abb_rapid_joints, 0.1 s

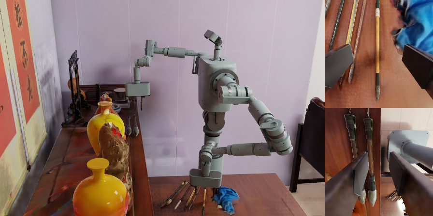R joints 4 77 6 -91 -85 -96 -12, 472 -131 341, -1 0 -100, -100 -2 1, 33. L joints 87 8 122 124 90 63 75, 149 450 65, -11 -39 -92, -96 28 0, 82. Camera 521 1836 1059, -10 -93 -34, -99 11 0
T_ROB_R: MoveAbsJ [4.2,77.3,5.5,-91.5,-85.3,-96.3,-11.8], vmax, fine, tool0;
T_ROB_R: g_MoveTo 33.4;
T_ROB_L: MoveAbsJ [87.5,8.3,122.4,123.9,90.5,62.7,75.4], vmax, fine, tool0;
T_ROB_L: g_MoveTo 81.6;

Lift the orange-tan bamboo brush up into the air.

T_ROB_R: g_MoveTo 33.7;
T_ROB_L: MoveAbsJ [86.9,10.1,123.2,124.9,95.3,64.5,72.3], vmax, fine, tool0;
T_ROB_L: g_MoveTo 62.1;
